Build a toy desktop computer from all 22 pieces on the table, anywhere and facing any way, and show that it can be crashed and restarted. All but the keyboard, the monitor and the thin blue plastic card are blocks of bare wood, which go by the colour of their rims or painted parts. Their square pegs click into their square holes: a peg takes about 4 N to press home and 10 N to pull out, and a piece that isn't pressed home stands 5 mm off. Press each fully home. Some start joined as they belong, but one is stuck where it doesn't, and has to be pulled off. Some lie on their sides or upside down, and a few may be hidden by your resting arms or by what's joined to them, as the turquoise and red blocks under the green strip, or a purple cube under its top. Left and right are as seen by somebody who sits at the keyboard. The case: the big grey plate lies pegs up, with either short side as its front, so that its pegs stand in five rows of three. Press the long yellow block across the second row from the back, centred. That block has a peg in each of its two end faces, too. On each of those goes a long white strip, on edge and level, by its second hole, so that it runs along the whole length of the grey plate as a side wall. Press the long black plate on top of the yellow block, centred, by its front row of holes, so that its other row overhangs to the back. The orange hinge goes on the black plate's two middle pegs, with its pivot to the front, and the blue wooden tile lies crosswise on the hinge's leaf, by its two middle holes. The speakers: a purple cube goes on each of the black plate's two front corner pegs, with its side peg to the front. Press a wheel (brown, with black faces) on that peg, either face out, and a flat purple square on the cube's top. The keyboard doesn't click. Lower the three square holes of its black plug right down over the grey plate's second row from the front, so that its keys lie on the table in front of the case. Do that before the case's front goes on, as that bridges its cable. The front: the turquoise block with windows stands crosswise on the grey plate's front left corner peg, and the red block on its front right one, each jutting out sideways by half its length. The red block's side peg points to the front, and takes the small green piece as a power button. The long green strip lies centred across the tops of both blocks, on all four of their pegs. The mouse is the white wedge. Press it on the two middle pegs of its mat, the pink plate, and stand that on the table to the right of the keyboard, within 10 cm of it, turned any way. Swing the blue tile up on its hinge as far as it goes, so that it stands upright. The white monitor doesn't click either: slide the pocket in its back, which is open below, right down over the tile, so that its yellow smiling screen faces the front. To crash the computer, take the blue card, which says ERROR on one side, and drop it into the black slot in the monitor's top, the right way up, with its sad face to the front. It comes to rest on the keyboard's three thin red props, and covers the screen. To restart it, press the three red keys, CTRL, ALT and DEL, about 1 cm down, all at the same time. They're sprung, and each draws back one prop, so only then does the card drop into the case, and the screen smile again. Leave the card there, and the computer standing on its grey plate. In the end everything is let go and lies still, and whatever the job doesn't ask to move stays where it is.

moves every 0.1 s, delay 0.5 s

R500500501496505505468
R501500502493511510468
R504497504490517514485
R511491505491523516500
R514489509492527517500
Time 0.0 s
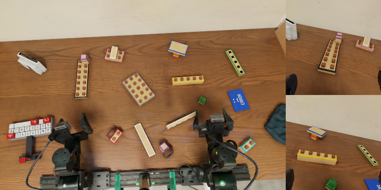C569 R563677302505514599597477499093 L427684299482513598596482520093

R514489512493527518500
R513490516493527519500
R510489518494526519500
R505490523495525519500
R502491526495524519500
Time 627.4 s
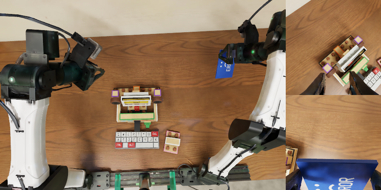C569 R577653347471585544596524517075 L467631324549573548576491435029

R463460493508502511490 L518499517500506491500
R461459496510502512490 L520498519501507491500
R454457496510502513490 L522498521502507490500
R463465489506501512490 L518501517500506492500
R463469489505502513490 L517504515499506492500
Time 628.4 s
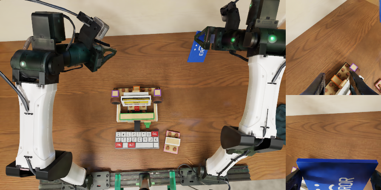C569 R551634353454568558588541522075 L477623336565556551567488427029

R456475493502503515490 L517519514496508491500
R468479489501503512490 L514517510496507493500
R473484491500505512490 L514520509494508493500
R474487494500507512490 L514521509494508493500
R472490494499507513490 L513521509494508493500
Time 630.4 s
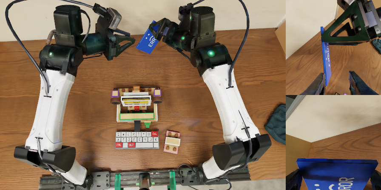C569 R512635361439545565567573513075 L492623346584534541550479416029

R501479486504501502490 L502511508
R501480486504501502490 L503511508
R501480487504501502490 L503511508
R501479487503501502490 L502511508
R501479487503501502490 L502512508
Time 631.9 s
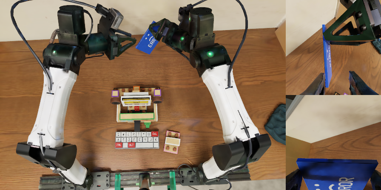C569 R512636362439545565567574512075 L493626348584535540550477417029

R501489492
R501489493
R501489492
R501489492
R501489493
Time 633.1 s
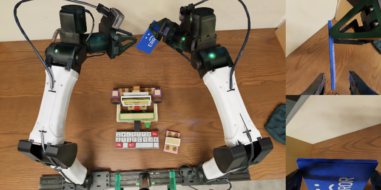C569 R512633360439543566566574512075 L494626349585534540549478415029

R501489493 L505515507496497501500
R501489493 L506517507496497501500
R501489493 L507518507495497502500
R501489493 L506518507495497502500
R501489493 L506516507496497502500
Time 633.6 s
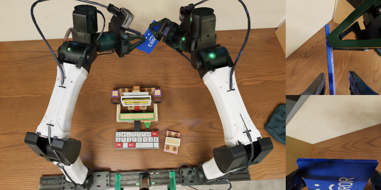C569 R512633360439543566566574512075 L500629352587532538547477415029

R501489493 L503512506497497501500
R501489493 L501509504497498501500
R501489493 L500510503497498501500
R500491494 L500510503497498501500
R500496496 L500510502497498501500
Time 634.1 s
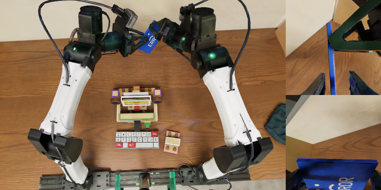C569 R512633360439543566566574512075 L503632354586533538547476415029

L499510502497498501500
R499504500 L499510502497498502500
R499504500 L499509502497498502500
R499504500 L499509502497498502500
R500504500 L499509502497498502500
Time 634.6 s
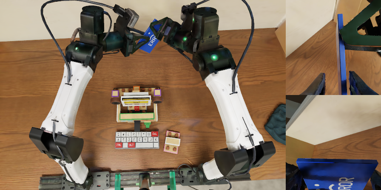C569 R512630359439541567565575514075 L504632354586532539547476415029

R500504501 L500508502497498501500
R500504501 L499507502498498501500
R500504501 L499508502498498501500
R500504500 L499508502498498502500
R500504500 L499508502497498502500
R500504501 L499508501497498502500
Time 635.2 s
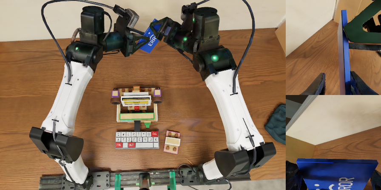C569 R512629358439541567565575514075 L504633354586533538547475415029

R500503501 L500508502498498501500
R500503500 L499506502498498501500
R500503501 L499507502498498501500
R500503501 L499508501497498502500
R500503501 L499508501497498502500
R500503501 L499507501498498501500
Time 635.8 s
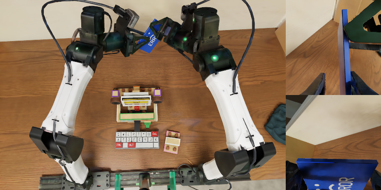C569 R512629358439541567565575514075 L504633354586533538547475415029

R500503501 L499507502498498501500
R500503501 L499507502498498501500
R500503501 L499508501497498502500
R500503501 L499508501497498502500
R500503500 L499507501498498501471
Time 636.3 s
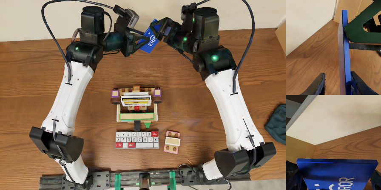C569 R512630358439541567565575514075 L504633354586533538547475415029

R500503500 L499507502498498501471
R500502500 L497508504498496502492
R497501499 L496507505498496502500
R497501499 L495508505498496502500
R497501499 L494507505498496502500
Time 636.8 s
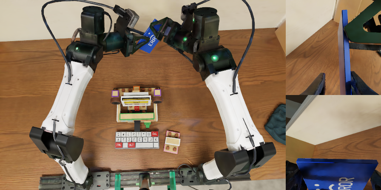C569 R512630358439541568565575513075 L504633354587533537546475415018

R497502499 L494507505498496502496
R497501499 L495507505498496502496
R497501499 L495507505498496502496
R498501499 L495507505498496502496
R497501499 L495507505498496502496
R497501499 L495507505498496502496
R498501499 L495507505498496502496
R497501499 L496507504498497501496
R497501499 L496507504498497501496
R497501499 L496507504498497502496
R497501499 L496506504498497501496
R497501499 L496506504498497501496
R497500499 L496506504498497501496
R497500499 L496506504498497501496
R497501499 L496506504498497501496
R497500499 L496506504498497501496
R497500499 L496506504498497501496
R497499499 L497504503499497501496
R497498499 L496503503499497501496
R497497499 L496502503499497501496
R497496499502498500490 L496501503
R497496499502498500490 L496501503
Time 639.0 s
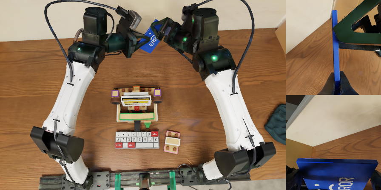C569 R513631359441543569566574511075 L505634353587533536545474415005

R497496499502498500490 L496502503
R497496499502498500490 L496501503
R497496499502498500490 L496501503
R497496499502498500490 L496501503
R497496499502498500490 L496501503
R497496499502498500517 L496501503
R497496499502498500517 L496501503
R497496499502498500515 L496501503
L501492497502502499496
R502498501 L504490493503505498496
R502498501 L505489492503506498496
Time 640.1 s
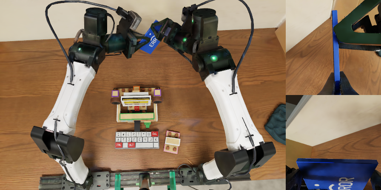C569 R513632359441543568566574510076 L505634353587533536545474415005

R509489492501502500500 L500487488503507497496
R516479483502503500500 L494484484504508496496
R521473477503503501500 L491481482505509495496
R520478478499502495500 L490474476510513498496
R521491482492502489500 L491465471516518501496
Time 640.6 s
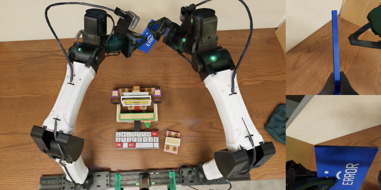C569 R512631358439542567566574513091 L503638356582538542553473420005

R521499484490501485500 L494460466519521505496
R523503487490501483500 L497453466523522506496
R524516491490501483500 L502458470522521505496
R523522495492502485500 L504470475519519504496
R523527495491502486500 L504479479515517503496
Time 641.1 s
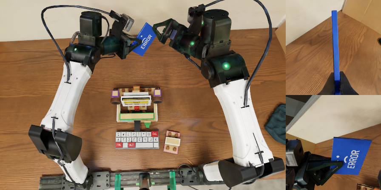C569 R516623348440544567567573512091 L497643356581542540554470422005

R523528492490502486500 L505484481512516503496
R524530489490502486500 L504488479512516504496
R525535487490502487500 L503490476512516505496
R526539483489502487500 L503492473512516505496
R523532484491503489500 L506487478512514503496
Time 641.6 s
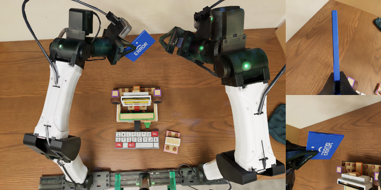C569 R522623337447563557579561506091 L493636345580550532545484412005

R522530483493502489500 L506490475512514503496
R523533479493502489500 L505494470511515504496
R525538476492502488500 L505498463510516505496
R520529485494503491500 L508491468510514502496
R519530488495503491500 L510494470509514502496
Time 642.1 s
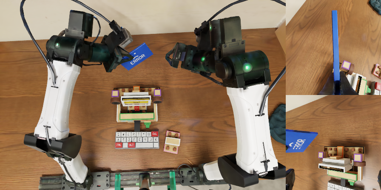C569 R528633329457576548587549500091 L491640338576560524537490408005

R519536487494503491500 L509500470507514503496
R521544482492502490500 L508507468505515505496
R518533488494502491500 L509500474505513502496
R518534489494502491500 L509500477505513502496
R518538489494503491500 L509502477504513502496
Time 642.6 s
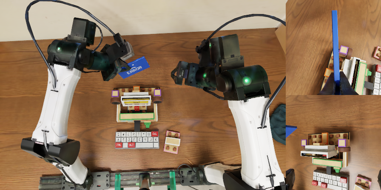C569 R533644320465583542592540499091 L488646331570569519530497405005

R519546485492503490500 L510507475503514504496
R516534490493503491500 L511501480504513501496
R515535491493502491500 L511500483504513501496
R514538491493502490500 L510501485504513501496
R515541489492502490500 L511504485504513502496
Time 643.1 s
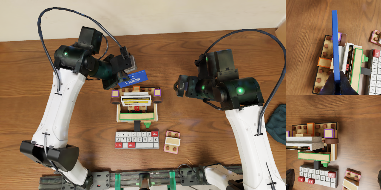C569 R537656314471588537595532498091 L487655324561578512522498403005

R513537490493502490500 L512504486503513501496
R510524494495501492500 L512498488503511499496
R509521494494501492500 L513498490503510496496
R509520496494501492500 L513500491502509495496
R509523495493501491500 L514500492502508494496
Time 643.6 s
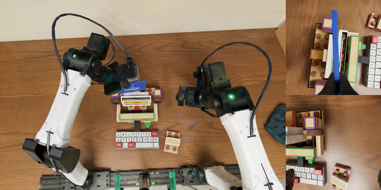C569 R541670310479593531597523496091 L486663320552585506514498401005

R508523496493501491500 L515496493503508494496
R508522497493502492500 L516494492503508493496
R508522498493502492500 L516493492503508493496
R508522498493502493500 L516492492503508493496
R508522497493502493500 L516491492504507493496
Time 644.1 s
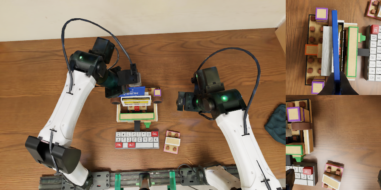C569 R543677307486595527599516496091 L486669319546589503509498400005

R508521497493503493500 L516490493504507492496
R507517497494503494500 L515490492503507493496
R507515498494503495500 L515490492502507493496
R507513498495503496500 L515490493502507493496
R506513498495503496500 L515490493502507493496
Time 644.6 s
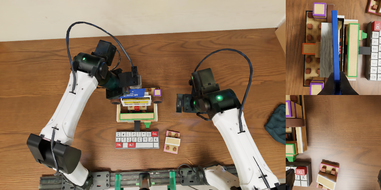C569 R544680307490596525599511497091 L485672318545589502508498400005

R506513498495503496500 L515490493502507493496
R506513498495503496500 L515490493502507493496
R506513498495503496500 L515490493502507493496
R506513498495503496500 L514490493501506493496
R506513498495503496500 L511490494501504494496
R505510498496502497500 L507491497501502495496
R503506499498502498500 L505492498501501496496
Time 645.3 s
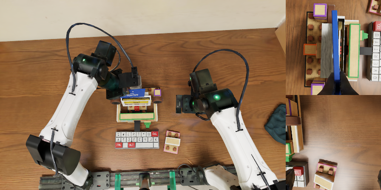C569 R544682306493597523600508497091 L486672318545589503507499400005

R502502500 L505492498501501496496
R501502500 L505492498501501496496
L504492498501501496496
L504492498501501496496
L504492498501501497496
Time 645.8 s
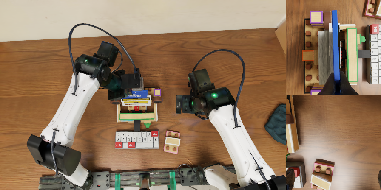C569 R545685306496598520600505495091 L488672317548588501502500400005

L504492498501501497496
L504492498501500497496
L504492498501500497496
L504492498501500497496
L503492498501500497496
L503492498501500497496
L503493498500500497496
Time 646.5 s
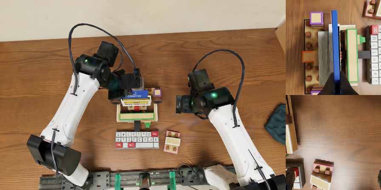C569 R545685306497598520600504494091 L489672317548588501502500400005

L503494498
L503494498
L503494498
L502497498
L502499498499501498496
L502499498
L502498499
L501501500
L502504500498500499496
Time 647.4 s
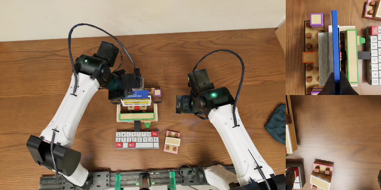C569 R545685306497598520600504494091 L489671317549587501502500400005

L502507501497500500496
L502509502496500500496
L502511502496500500496
L502514503495500501496
L502517503494500501496
L503518504494500501496
L501513501496500500496
L500508499499500499496
L500504497500500499496
L499499496
L498499497502500499496
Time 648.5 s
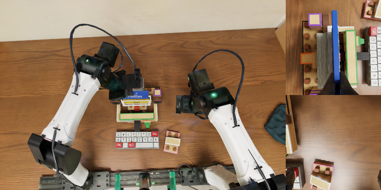C569 R545685306497598520600504494091 L489673317549587499502498400005

L498503497
L498504497
L498506498
L498508498500500500496
L498507498
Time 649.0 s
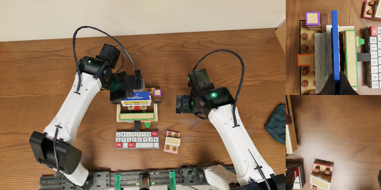C569 R545685306497598520600504494091 L490676317550587498501497400005

L498506497
L498505498501499500496
L497505498
L497506497
L497507498500499500496
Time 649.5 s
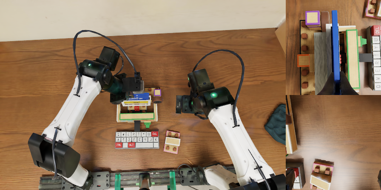C569 R545685306497598520600504494091 L490678317551586500501499400005

L497507498
L497507498
L497507498500499500496
L497506498
L497504498
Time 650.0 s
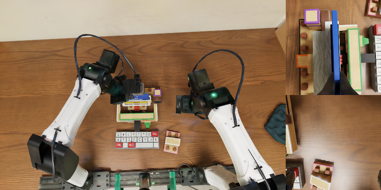C569 R545685306497598520600504494091 L489681316551586502501501400005

L497501498
L497501498
L498501498
L497501498
L497501498
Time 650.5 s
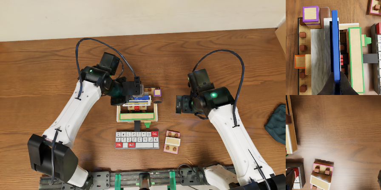C569 R545685306497598520600504494091 L489683316551586503501503400005

L497501498
L498501498
L497501498
L497501498
L498501498
L498501498
L498501498
L498501498
L498501498
L498501498
L498501498
L498500499
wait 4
L499500500500500500523
L499500499500500500523
L500500500500500500515
L501499502
L501499503
L501499503
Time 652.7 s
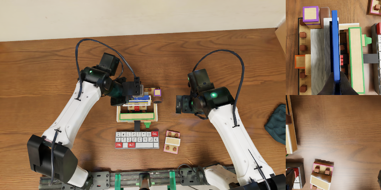C569 R545685306497598520600504494091 L489683316552586503501503400008

R498499498499498501460 L501484503503500499500
R496498497498497502460 L501469504505500499500
R494498497497496502460 L502459508507500498500
R490496495497495503460 L504458512508493498500
R486493494498495504460 L503464510505487499500
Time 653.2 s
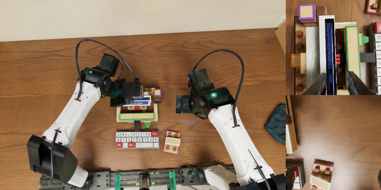C569 R545685306497598520600504494091 L489684315551586502501501400026

R481491493498495504478 L501475504501481502500
R477489492499495505500 L501480501499477503500
R474490491499496505500 L499485495498474503500
R473492490499497505500 L497489492497473503500
R472493489499498505500 L495500486495472504526
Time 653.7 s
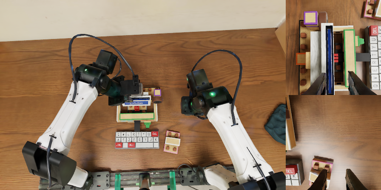C569 R545686304497599516600504496011 L488675314551586504504502400026

R472495488499499505500 L494509483493471505526
R473498486499500505500 L492516479492471506512
R474501485498500505500 L491518477493470507500
R475505485498500505500 L491517475495470506500
R476507485498500505500 L490517475496470506500
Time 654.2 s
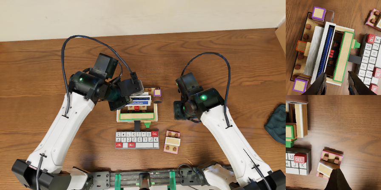C569 R536686299493599512600506505000 L488669310546588514531499405033

R477510485498500504500 L490518475497470506500
R478511485498501504500 L490521476498470505500
R485507489498501503500 L493516488500476504500
R487508490497501503500 L493518490500476504500
R485511491497500504500 L494522488499476504500
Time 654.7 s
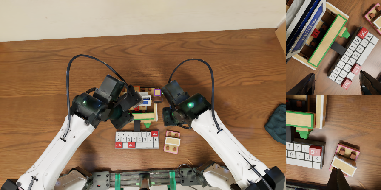C569 R526688294490599509599509510000 L485675296533593516560492421052

R488511491497500503500 L494519490499480504500
R488514490496500502500 L495521492500478504500
R487517491497499503500 L496526491501476504500
R490514492497500502500 L496521494501481504500
R492516491496499502500 L496522496501478504500
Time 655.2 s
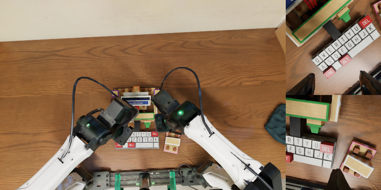C569 R518692289487599507599512512000 L482684283523596519581492442052

R490518493496498503500 L498524498501477503500
R492516493496498503500 L498521499501481503500
R495516493495498502500 L498520501500480504500
R496516495496498503500 L500519503500480504500
R496515496497498503500 L500520503500482505500
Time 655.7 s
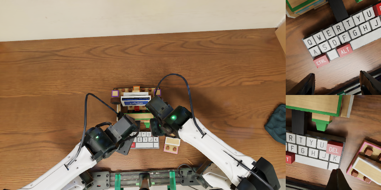C569 R514699287485599505598514514000 L479694276513598518593495462052

R498512495497498502500 L500518505501486504500
R498507497498498502500 L501516506502490503500
R499506498 L500515506502493503500
R499505498 L500514506502496504500
R499505498 L501512506502497504500
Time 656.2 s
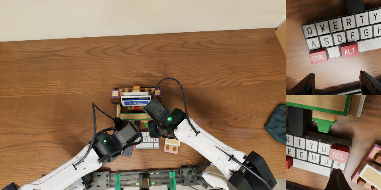C569 R512706285483599502597517515000 L478702272506598516599497485052

R499505499 L501512506502497504500
R499505499 L501512506502497503500
R499503499 L501510506502498503500
R499502498 L500507505502499503500
L501505506502500503500
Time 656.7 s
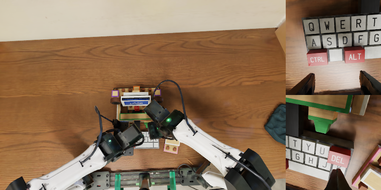C569 R512709285482598501597517516000 L478707272503599516600498497052

L501505506503500503500
L501504506503500503500
L501504506503500503500
L501504506502500503500
L501504506502501503500
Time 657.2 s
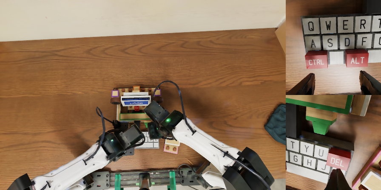C569 R512711285482598501597517516000 L478710272502599515600498500052

L501504506502501503500
L501504506502501503500
L501504506502500503500
L501503506503500503500
L501503506503500503500
